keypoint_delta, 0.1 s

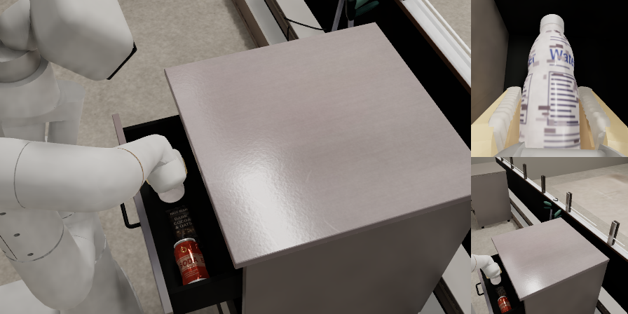R -180 1193 903, -13 81 57, 95 -7 31, 67. Camera 1018, 0 78 62, 100 0 0

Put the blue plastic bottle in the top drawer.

R500508501509499503488501497
